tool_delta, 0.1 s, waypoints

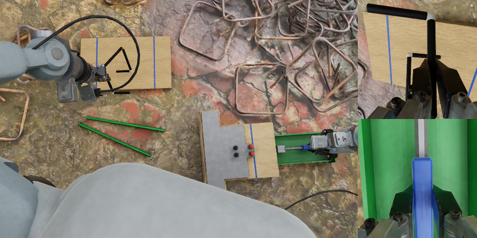R 448 1141 115, -24 97 -1, -7 -1 100, 16. L -217 980 308, 26 96 14, -96 27 -6, 8. Camera 1174, 0 98 18, 100 0 0

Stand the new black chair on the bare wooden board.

R500500501500499499484 L484535521488468503492
